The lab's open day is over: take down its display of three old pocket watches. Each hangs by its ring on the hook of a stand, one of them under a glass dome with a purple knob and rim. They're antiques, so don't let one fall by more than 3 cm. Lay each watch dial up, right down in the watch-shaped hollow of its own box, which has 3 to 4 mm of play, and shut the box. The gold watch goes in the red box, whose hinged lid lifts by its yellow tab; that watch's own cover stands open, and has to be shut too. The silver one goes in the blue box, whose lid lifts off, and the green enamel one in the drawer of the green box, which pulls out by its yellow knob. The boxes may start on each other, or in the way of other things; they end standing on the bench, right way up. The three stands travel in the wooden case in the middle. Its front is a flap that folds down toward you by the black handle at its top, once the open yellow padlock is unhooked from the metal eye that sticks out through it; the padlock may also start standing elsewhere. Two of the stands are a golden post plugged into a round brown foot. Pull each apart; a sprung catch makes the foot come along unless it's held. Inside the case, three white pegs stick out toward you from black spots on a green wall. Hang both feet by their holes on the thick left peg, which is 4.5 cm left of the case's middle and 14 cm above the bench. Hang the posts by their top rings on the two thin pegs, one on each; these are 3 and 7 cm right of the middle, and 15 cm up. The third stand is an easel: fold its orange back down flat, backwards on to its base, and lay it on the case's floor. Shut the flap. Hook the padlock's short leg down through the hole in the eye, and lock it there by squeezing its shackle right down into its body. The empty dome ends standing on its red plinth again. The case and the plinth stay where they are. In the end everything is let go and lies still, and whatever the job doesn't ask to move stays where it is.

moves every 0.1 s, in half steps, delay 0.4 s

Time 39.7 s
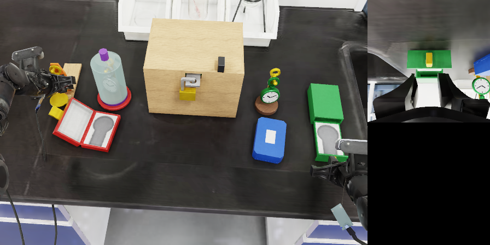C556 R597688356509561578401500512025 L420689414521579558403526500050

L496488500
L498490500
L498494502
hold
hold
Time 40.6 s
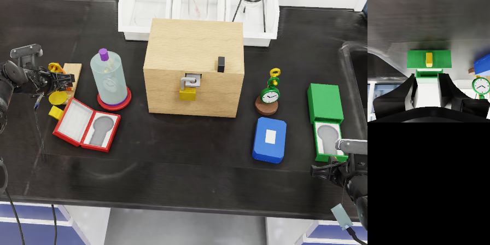C556 R597688356509561578401500512025 L420687414521579558403526500050

L496494498
L497496490
L497498482
L496498478
L496498480
L497496488
L497498490
L497500488
L497502488
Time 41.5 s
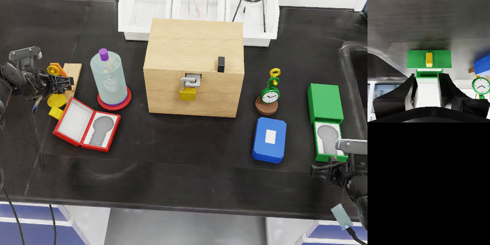C556 R597688356509561578401500512025 L420687410521579557403525500050

L497502488
L497504486
L497504486
L497504492
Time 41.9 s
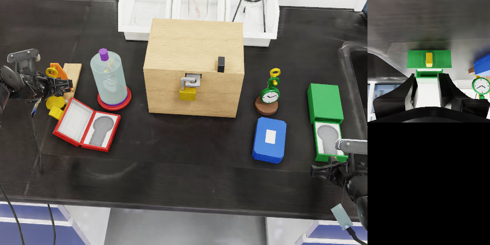C556 R597688356509561578401500512025 L420686408521579558403525500050

L498504498
L498504500
L500504500
L500506500
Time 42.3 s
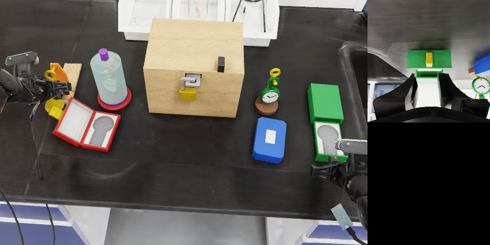C556 R597688356509561578401500512025 L420686406521579558403525500050

L500504500
hold
hold
hold
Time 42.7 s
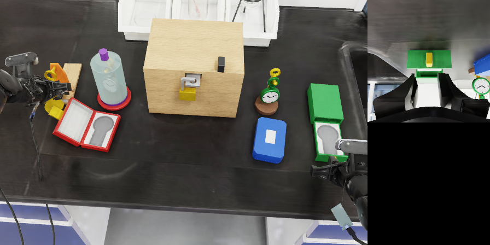C556 R597688356509561578401500512025 L420686406521578558403525500050

hold
L484502499
L468502498
L458490495
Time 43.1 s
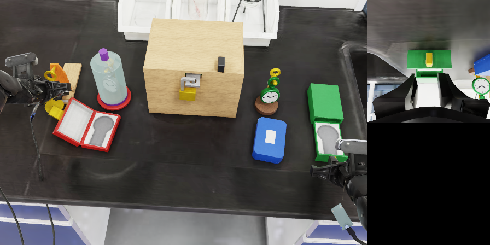C556 R597688356509561578401500512025 L420686406521578559403526500050

L458480495
L474456496
L490432497
L506426494499512512490
L511426491500522524490
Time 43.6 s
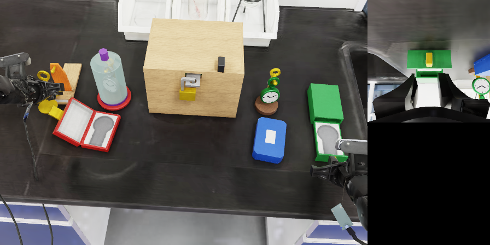C556 R597688356509561578401500512025 L413685405520578559403526499050

L515442489501530534490
L519456486499534538490
L517468487499534542490
L513470489499534544490
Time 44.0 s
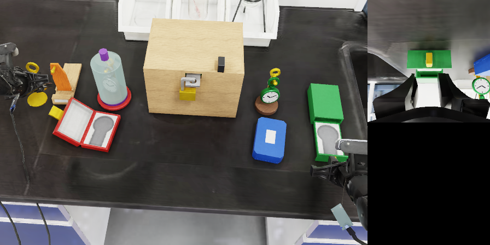C556 R597688356509561578401500512025 L411675405519578559402522503050

L509470489499532544490
L507470491499532544490
L505474492499532544490
L505480492502532546490
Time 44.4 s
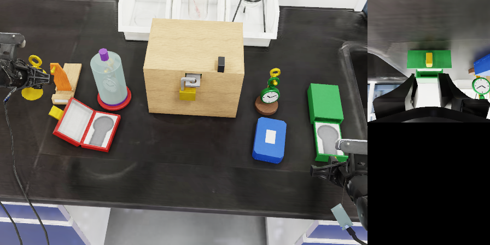C556 R597688356509561578401500512025 L413670404514582556402503521050

L505484492502530546490
L504486494502530546490
L504492496500530546490
L502494498500532548490
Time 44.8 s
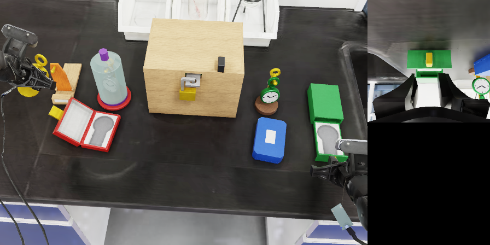C556 R597688356509561578401500512025 L414666402507584554410482539050

L502496498500532548490
L502498500502532548490
L504498500502532546490
L504498502502532546490
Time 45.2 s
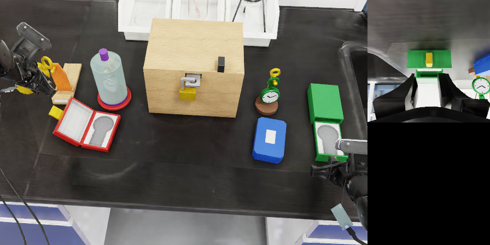C556 R597688356509561578401500512025 L416664401499585553424465554050

L506498502502532546490
L508498501502534546490
L508498501502534548490
L510498503502534548490
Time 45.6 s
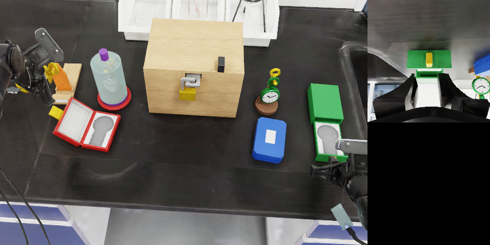C556 R597688356509561578401500512025 L418664400492584554445451567050

L510500503502536546490
L512500503500536546490
L512502503500536546490
L514502503500536546490
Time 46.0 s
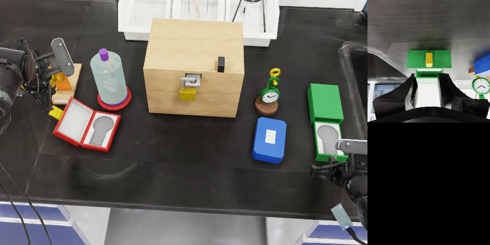C556 R597688356509561578401500512025 L420664399486582556466443575050

L516504505502538546490
L516506505502538546490
L518508505502538546490
L520508504500538546490
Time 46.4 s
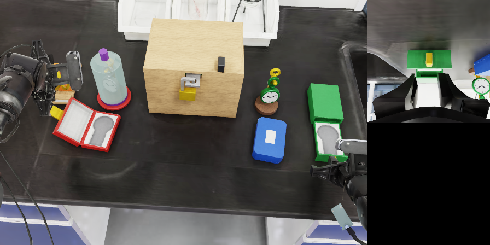C556 R597688356509561578401500512025 L423665398482579559497440580050

L522510504500540546490
L524510504500540546490
L524514502500540546490
L526518502500540546490
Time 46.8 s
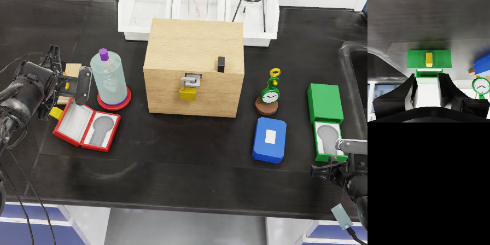C556 R597688356509561578401500512025 L427666398480576562525442578050

L528520502499542544490
L530524502497542544490
L530528500497542544490
L532532498497542544490
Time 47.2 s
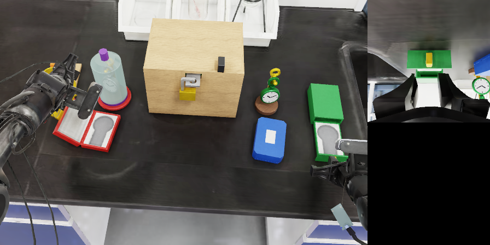C556 R597688356509561578401500512025 L431669397480572566551450570050

L534538497495544542490
L534542495495544542490
L536548493495544542490
L535558491493544541490
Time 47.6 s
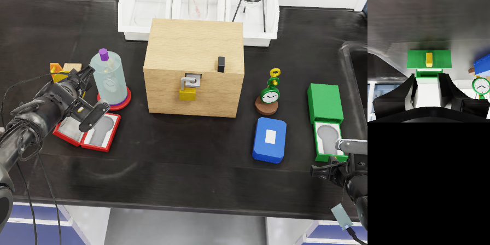C556 R597688356509561578401500512025 L437672396482570569573462557050

L535560489493542539490
L531560488493538535490
L525556488492532531490
L519550488492528527490
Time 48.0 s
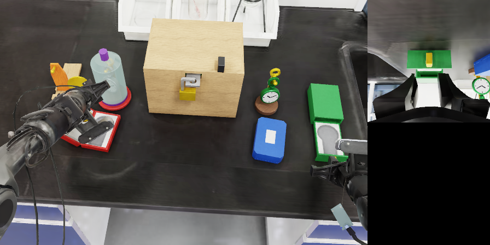C556 R597688356509561578401500512025 L442676395487568572588474541050

L513544491494522525490
L509542491494518523490
L507540491494516521490
L505540490493514519490
